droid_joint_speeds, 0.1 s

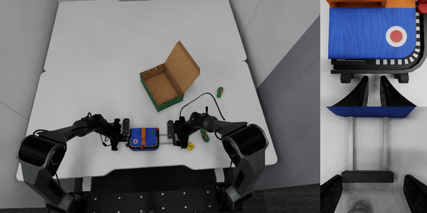R joints 23 108 -47 36 28 -98, 266 -121 20, 2 34 -94, 100 -3 1, 70. L joints -20 106 -49 -38 34 103, 267 122 26, -2 -38 -93, -100 4 0, 13. Camera -21 -36 939, 44 -2 -90, -5 -100 -1

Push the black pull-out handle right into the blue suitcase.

[0.03, 0.00, 0.02, -0.01, -0.05, 0.02, 0.36, 0.00, 0.00, 0.00, 0.00, 0.00, 0.00, 0.88]
